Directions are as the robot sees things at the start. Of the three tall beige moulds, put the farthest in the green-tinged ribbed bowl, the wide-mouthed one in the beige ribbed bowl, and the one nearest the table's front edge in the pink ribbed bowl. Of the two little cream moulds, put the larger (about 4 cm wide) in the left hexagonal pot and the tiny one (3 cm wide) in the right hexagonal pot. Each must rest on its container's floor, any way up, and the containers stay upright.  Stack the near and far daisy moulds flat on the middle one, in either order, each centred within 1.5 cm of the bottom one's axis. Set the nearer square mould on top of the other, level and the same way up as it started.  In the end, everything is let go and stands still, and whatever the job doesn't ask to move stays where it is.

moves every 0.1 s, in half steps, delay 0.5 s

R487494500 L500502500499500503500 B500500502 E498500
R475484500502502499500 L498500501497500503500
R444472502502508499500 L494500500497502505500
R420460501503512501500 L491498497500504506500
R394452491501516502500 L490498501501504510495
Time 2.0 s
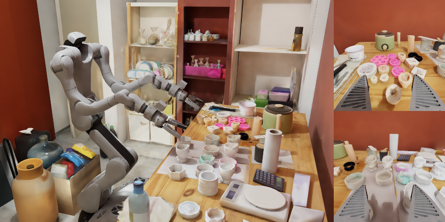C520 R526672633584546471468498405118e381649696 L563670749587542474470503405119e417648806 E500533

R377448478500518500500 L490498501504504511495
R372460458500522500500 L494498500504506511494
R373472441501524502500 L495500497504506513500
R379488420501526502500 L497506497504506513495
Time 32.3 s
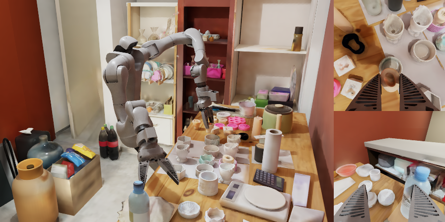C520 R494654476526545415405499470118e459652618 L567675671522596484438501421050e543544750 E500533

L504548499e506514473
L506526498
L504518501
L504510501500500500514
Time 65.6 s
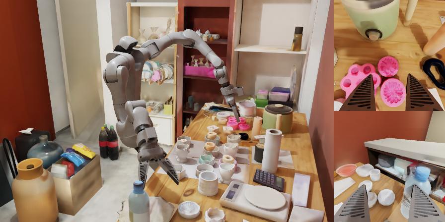C520 R494654476526545415405499470118e459652618 L626684723538591486466500406092e541548762 E500533

L509506503503518503500
L503504501
hold
hold
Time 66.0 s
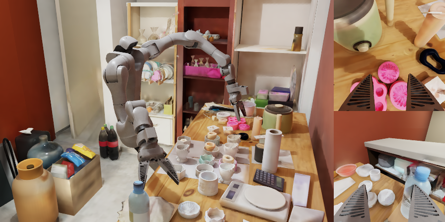C520 R494654476526545415405499470118e459652618 L631684724530593477437501422093e544550757 E500533

hold
hold
L501516502
L503532501
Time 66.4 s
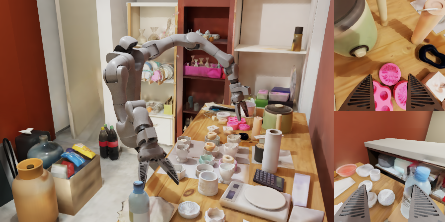C520 R494654476526545415405499470118e459652618 L633684724527593476431501428093e546553753 E500533

L505550496
L507562489
L504554488
L501542489
L501526489
L499516492
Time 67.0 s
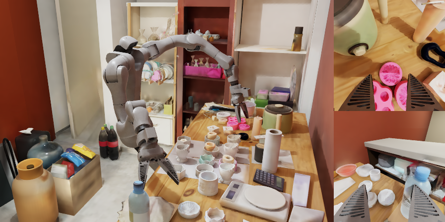C520 R494654476526545415405499470118e459652618 L634690725527593477431502428093e547557751 E500533

L499506492
L501500491
L501498491
L499498492
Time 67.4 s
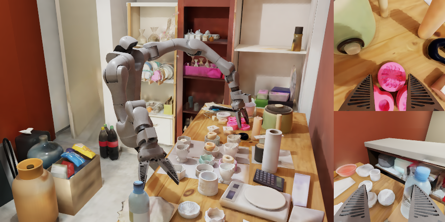C520 R494654476526545415405499470118e459652618 L634699724527594477431502428093e549563748 E500533

L499498492
L500498494
L499500496
hold
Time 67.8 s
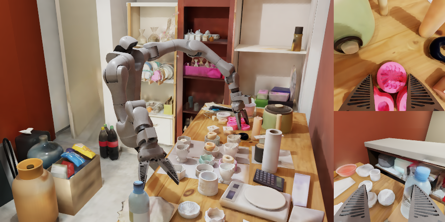C520 R494654476526545415405499470118e459652618 L635699724526594477431502428093e549564747 E500533

hold
hold
L500500500498500501468
L499500498498500501468
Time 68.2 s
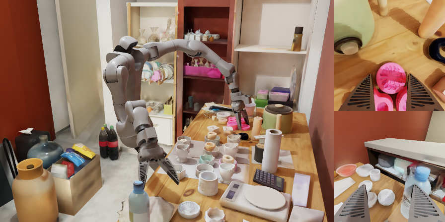C520 R494654476526545415405499470118e459652618 L635699723526594476431501428093e549565747 E500533

L501500502500498500485
L501500502500498500487
L500500500501500502487
L500502500501500502487
L501488502
L498474501
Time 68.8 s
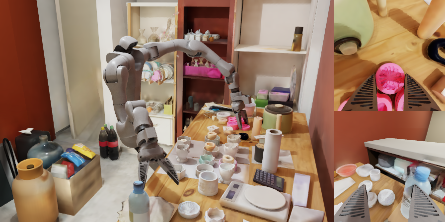C520 R494654476526545415405499470118e459652618 L635699723527593476431501427075e549565747 E500533

L497444503500498500490
L492422507500496500490
L467420509499484498490
L445428512499474498490
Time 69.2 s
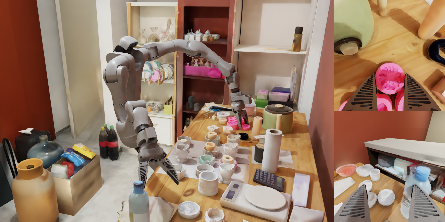C520 R494654476526545415405499470118e459652618 L634699723526594476431500427075e549563747 E500533

L416454515498468501490
L405476519498464501490e444480617
L408492516499472503490e450502603
L420500512499478503490
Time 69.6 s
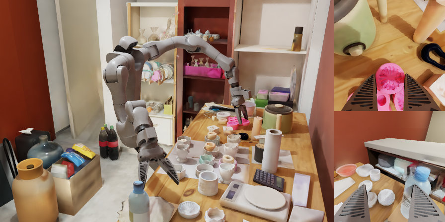C520 R494654476526545415405499470118e459652618 L631687723528593477435501424075e545554755 E500533

L448502509498486501490
L471502501497494499490
L488502502
L496502501
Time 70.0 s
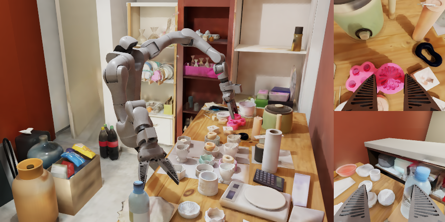C520 R494654476526545415405499470118e459652618 L613681727532594485454501411075e536547772 E500533

hold
hold
hold
hold
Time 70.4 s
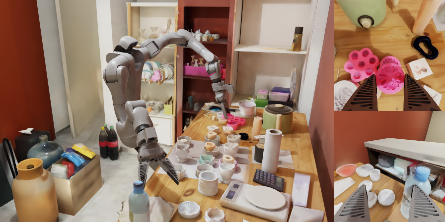C520 R494654476526545415405499470118e459652618 L605682728533593486460500408075e532548780 E500533

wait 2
L515502495
L526502489
L536516482
L542528480
L525534487
L507534496
L499524498
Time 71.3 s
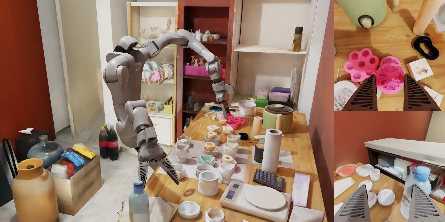C520 R494654476526545415405499470118e459652618 L608682727533593486460500408075e533548778 E500533

L501516497
L503506497500500500514
L504502499500500500508
L502500499500500500505
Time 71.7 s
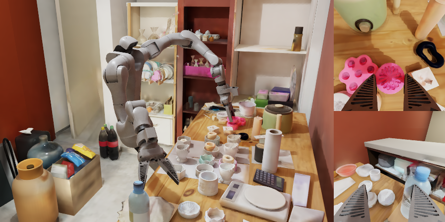C520 R494654476526545415405499470118e459652618 L614687725533593486460500408075e538550772 E500533

hold
hold
hold
hold
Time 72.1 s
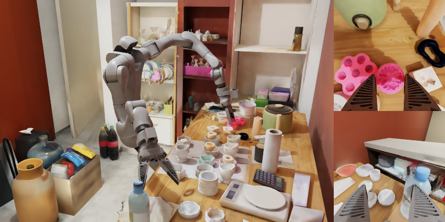C520 R494654476526545415405499470118e459652618 L614689724533594486461500408083e539551771 E500533

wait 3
L499486498
L499474498
L482460489500502500500
L463454478501504502500
L439468468506520511500
L424484462510534518500
L426496461513540519500
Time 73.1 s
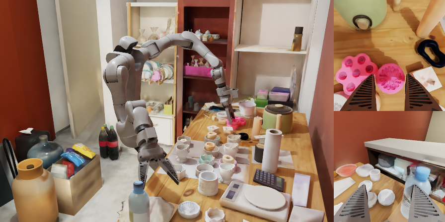C520 R494654476526545415405499470118e459652618 L614687724532594487461500408083e538550771 E500533

L437502468514542518500e518492448
L436510473516542518500e522498440
L431520476519540519500
L434516473518536515500
